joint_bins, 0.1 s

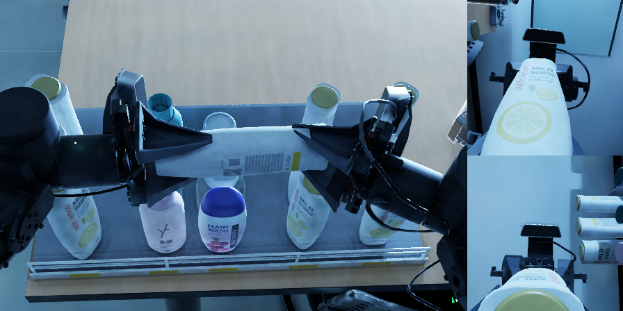R joints 10 73 55 19 -51 89, 346 -99 336, 47 88 -3, -1 -3 -100, 42. L joints -22 92 70 21 64 -89, 335 10 335, 8 -100 1, 2 1 100, 51. Camera 5 1 872, 52 -4 -85, -1 -100 4

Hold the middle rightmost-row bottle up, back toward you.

128 128 128 128 128 128 0 128 128 128 128 128 128 32
